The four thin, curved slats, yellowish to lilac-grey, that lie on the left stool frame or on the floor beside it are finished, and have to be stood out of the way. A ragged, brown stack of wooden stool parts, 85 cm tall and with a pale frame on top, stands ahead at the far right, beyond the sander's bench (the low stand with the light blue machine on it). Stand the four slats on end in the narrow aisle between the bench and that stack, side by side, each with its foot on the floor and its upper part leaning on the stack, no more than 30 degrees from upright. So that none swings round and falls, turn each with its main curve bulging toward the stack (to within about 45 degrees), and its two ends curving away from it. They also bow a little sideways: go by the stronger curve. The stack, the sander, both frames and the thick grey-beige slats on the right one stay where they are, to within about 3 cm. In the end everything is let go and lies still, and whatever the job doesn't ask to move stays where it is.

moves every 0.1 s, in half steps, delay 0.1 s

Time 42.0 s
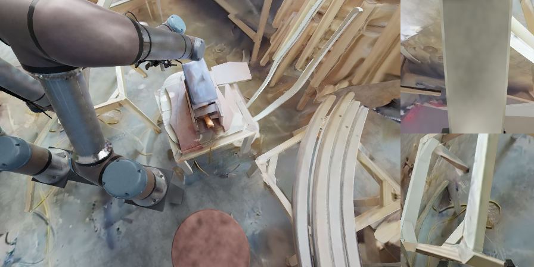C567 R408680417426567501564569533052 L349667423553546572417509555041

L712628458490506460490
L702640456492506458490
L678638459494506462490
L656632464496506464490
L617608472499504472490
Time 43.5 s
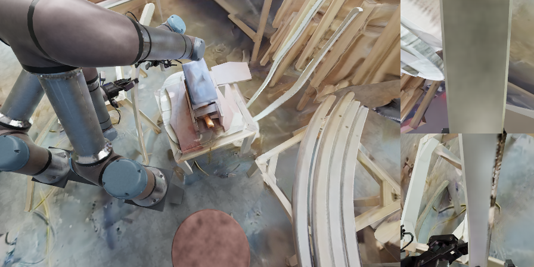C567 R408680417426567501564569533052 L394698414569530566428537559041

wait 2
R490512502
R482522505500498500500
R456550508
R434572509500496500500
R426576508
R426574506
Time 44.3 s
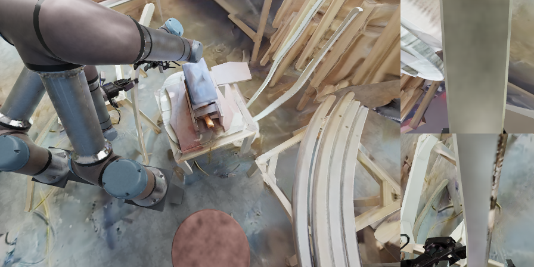C567 R403685417426568500564569534052 L394698414569530566428537559041

R438560503
R448548501
R466532500502500502490
R478520501502500502490
R488510501502500502460
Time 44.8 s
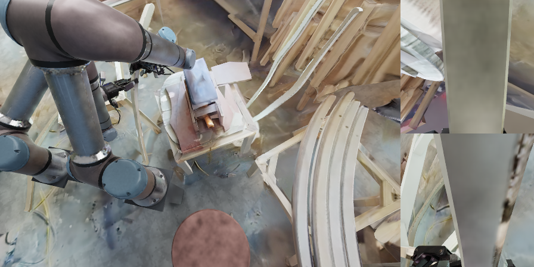C567 R394694418426567499563569534052 L394698414569530566428537559041

R494504500500500500460
R498502500500500500460
R498502500500500500460
R498500500500500500473
R498500500500500500474
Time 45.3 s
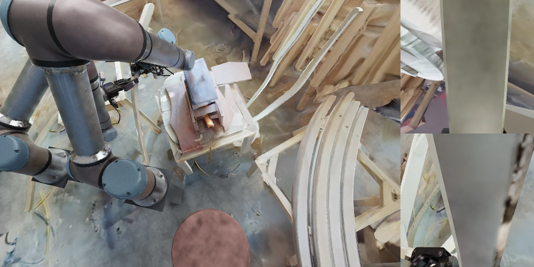C567 R394695418426567500563569535027 L394698414569530566428537558041

R498500500500500500474 L502500500500500500522
L502500500500500500522
L491496488500500500522
L481492479500500500522
L450474462502498498521
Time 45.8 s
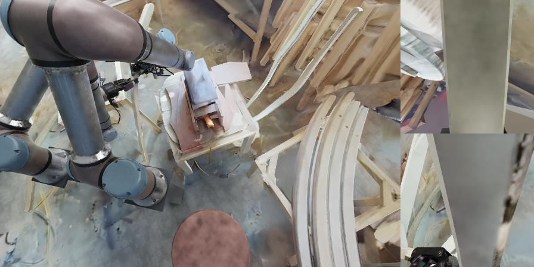C567 R393695418426567500563569535027 L394698414569530566428537558051

L421458450502498496500
R512486507498506498490 L373452480490494491500
R523474513498510498490 L334452512477490487500
R554440533496524496490 L300456542463482482500
R583408550494536492490 L277462557453474478500
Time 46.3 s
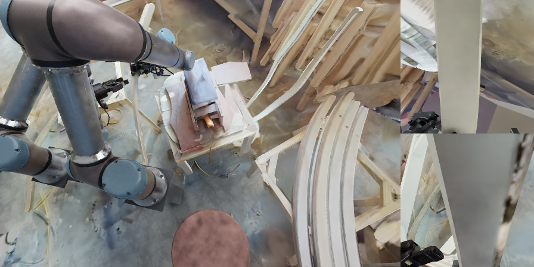C567 R394694418426567501564570533027 L380692411568530567428541556063

R623372568492552492490 L258474548447462477500
R654346583490564491490 L247484536441454475500
R683332589490572491490 L244498515439442475500
R699324592490576492490 L246508496439434475500
R713328592490578494490 L249520478439428473500
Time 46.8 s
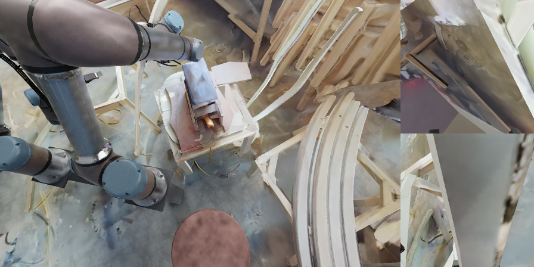C567 R412676428431571517573568511027 L344689418558541570425561526063

R723332591492580496490 L250526466441424473500
R733340589494582500490 L254532456442422471500
R739348588494584502490 L255536448444420469500
R747360586498586504490 L259542442448420464500
R752370584500586506490 L261546438450420462500
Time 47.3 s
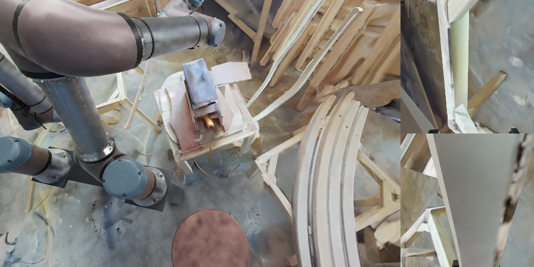C567 R446652442444573540571567477027 L307692414537557574434572477063

R760386579502586504490 L264554431452420458500
R768400575506584504490 L268562429454420456500
R777424564508582498490 L272574425456420454500
R783440554510578492490 L278586423456418454500
R788464542511574483490 L284600423456420454500
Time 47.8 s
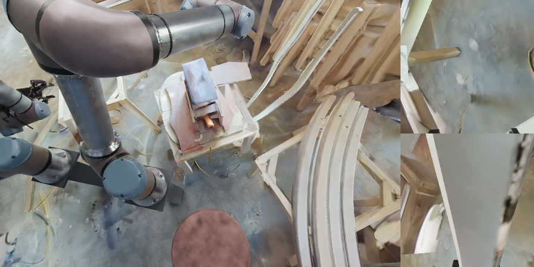C567 R485636454466571561553568450027 L271701405520569569468571437063

R792482530511570475490 L290612420458420454500
R791500518510566467490 L296626418458420454500
R791514508510562461490 L300636416458422454500
R786526496508558454490 L304644416458422454500
R784536486506554450490 L308650413460422454500
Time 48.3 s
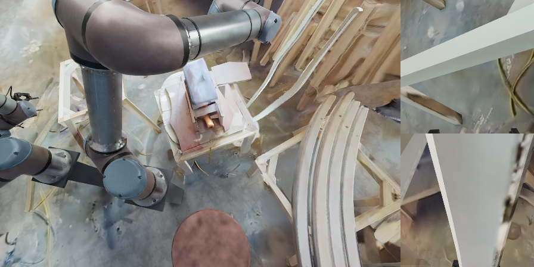C567 R528635459499570571541565436027 L239717393511580559515557419063

R779546470499548448490 L312654413460422454500
R774554457495546446490 L314656413462422454500
R765568431485540449490 L315658411462422454500
R756578409476534453490 L317660411464422456500
R732590376462526464490 L317662411464422456500
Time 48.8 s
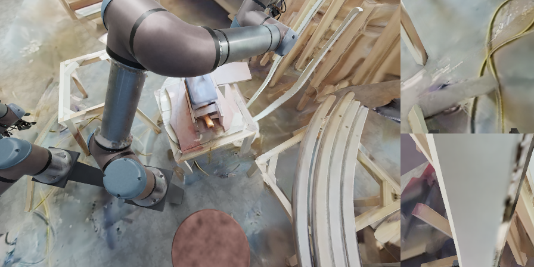C567 R569643454535567566540553425027 L210740381510589545558532425063

R711600349451518472490 L319662409466422456500
R684612323441508483490 L321664409466422458500
R661622306436502493490 L323664407466422458500
R646636301440496495490 L327664406466422460500
R639650303446492497490 L329664406468422460500
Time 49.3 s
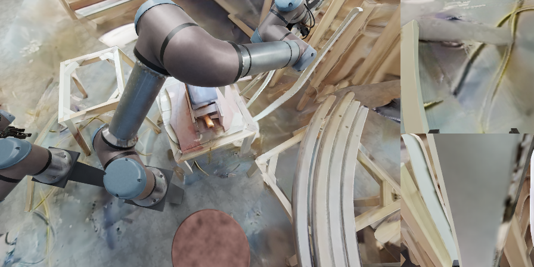C567 R600659432549575544539527412027 L182763369514593533588504452063

R632656331462490494490 L346652413470428463500
R627658360475490489490 L360638419472434467500
R605632401487490489490 L393610435479448475500
R585604434495492488490 L419584450483460481500
R556568461500494490490 L450556466489476489500
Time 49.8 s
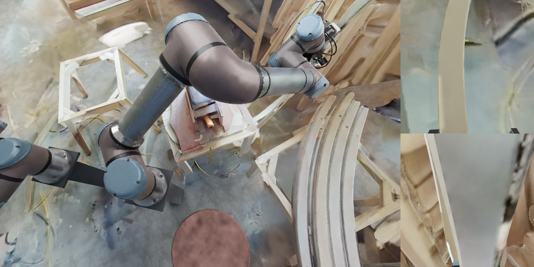C567 R619681408550581532543509410027 L159784357520595526598483487063

R535540480502498494490 L473536477494486492500
R519518489 L489522487498492496500
R512506495 L498514492
R508500498 L502510494
R506498498 L504508496
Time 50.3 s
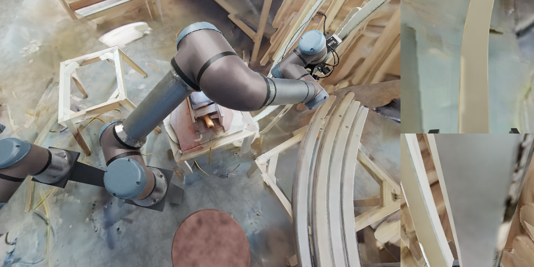C567 R624688405552579533545508411027 L154789354521595524598479496063

R504498500 L504508498
L502506498
hold
hold
hold
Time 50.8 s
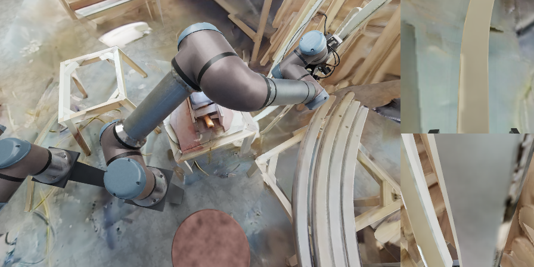C567 R625688405552579533545508411027 L155790353522594524598478496063

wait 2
R502514500498500502490 L502508504
R504526500496500504490 L504518508498502502500
R512554503494500508490 L511546515
R518576507494502510490 L517572521498502506500
R521578511494500510490 L519584523
R521574511496500508490 L521590525
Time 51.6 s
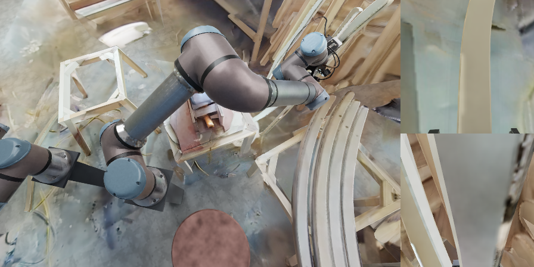C567 R626693405550581531544507411027 L156795355521595524598479496063

R517562511496500506490 L519578521
R514550509 L515566517
R508534506 L513552513
R504522504 L508542510
R502512502 L506528508498500500492
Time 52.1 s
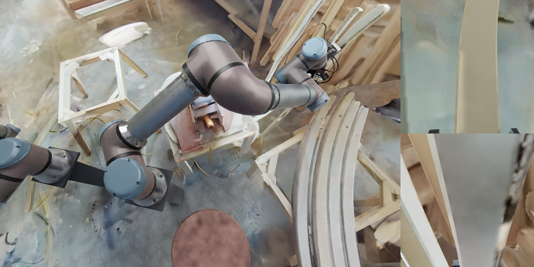C567 R629702406548583530544507410027 L158806358519595524598481496063

R500508502 L504518504498500500492
R500504502500500502516 L502508502500500500460
R498502500500500500516 L502504502500500500460
R498502500500500500516 L502500500500500500460
R498500500500500500516 L500498500500500500460
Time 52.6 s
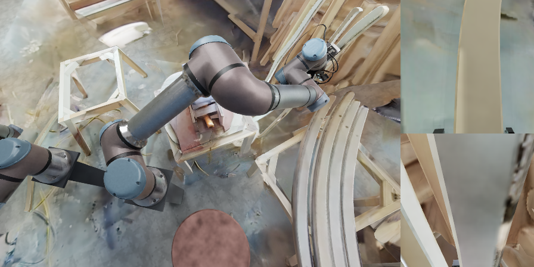C567 R629703406548583530544507410029 L159809358519595523598481496049

R492488496500500500511 L500496500500500500460
R486478491 L502494500500500498460
R467444480 L502488500500500498460
R452410470 L502482500500500498460
R409390472498494504500 L500456502
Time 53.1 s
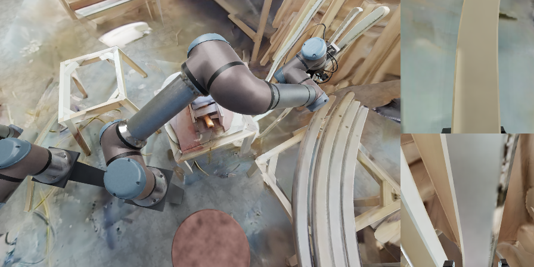C567 R627701405547583530544507410042 L159809358520595523598481496041

R371380476496488508500 L496430502
R328392500491476516500 L494388504
R293410524487466525500 L494354504
R272430545483456531514 L496340502
R261444558482450535514 L496334502
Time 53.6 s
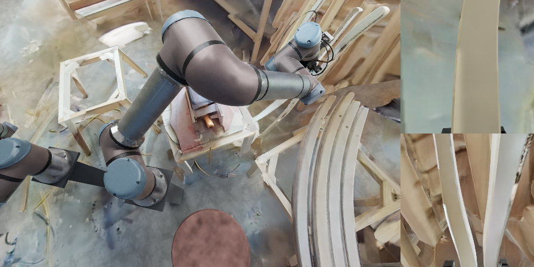C567 R607685404540587531551507414042 L159798358520595523598480496041

R255452566480446537514 L498362502
R251458570480442539513 L498388502
R251462572480440539500 L498424502
R249464572480440539500 L498452502
R249466572482438539500 L496470502
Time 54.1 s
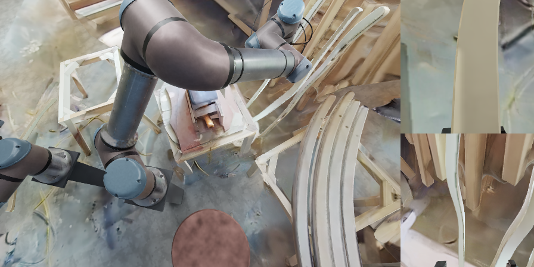C567 R570678415513595529571511431056 L159779358520595523598480496041

R249468570482438539500 L496482502
R251468570482438539500 L496488502
R251468570484438539500 L498494502
R251470566484438541500
R249472566486438541500
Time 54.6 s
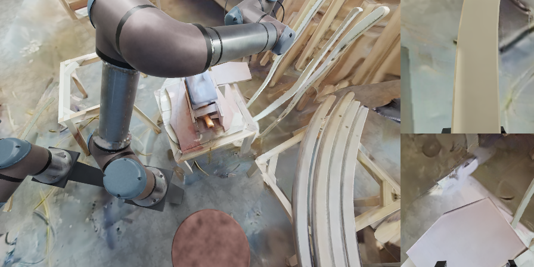C567 R533674426485597519587522455056 L159776359520595523598480496041

R249476562486438541500 L500504500
R247482558486438541500 L500504500
R246490555488438543500 L500504500
R246494551490438545500 L500504500
R246504545492438546500 L502504500
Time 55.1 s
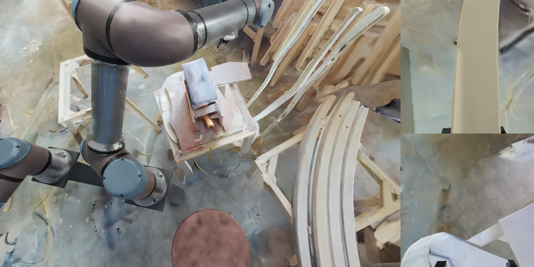C567 R495671435461592503590539482056 L158776359520595523598481496041

R246512539492440548500 L502506498
R245522533494440550500 L502504498
R245528529494442550500
R247536524497442552500
R247542520499444554500
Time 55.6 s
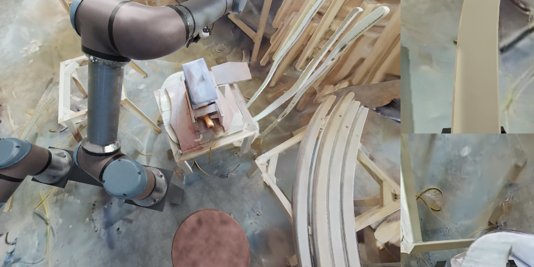C567 R456673442441579484579561508056 L159776359520595523598480496041

R248546516501446554500
R250550514503448554500
R272548509502454550500
R294546506502458544500
R340536504502468534500
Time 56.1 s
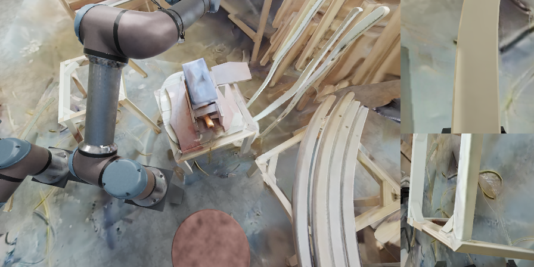C567 R419680444428561466554579527056 L159776359520595523598480496041

R378528502503476526500
R422518502503486518500
R454512500500492510500
R476506499500496506500
R488504501
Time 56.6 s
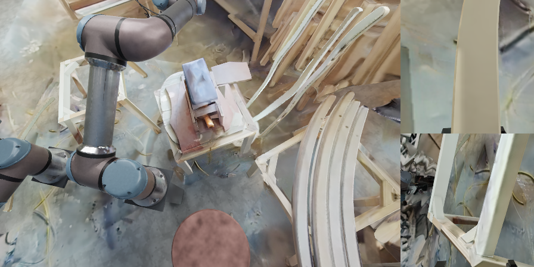C567 R402684445426552458540585534056 L159776358520595523598480496041

R494502500
hold
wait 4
L508490508
L517482515500498500490
L540456534500496496490
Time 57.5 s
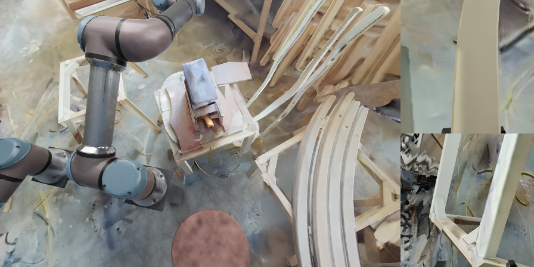C567 R400685445425551457539586534056 L159776359520595523598480496041

L561432553500494494490
L590398578498492490490
L613372599497490488490
L632352612497490488490
L644342619497490488490
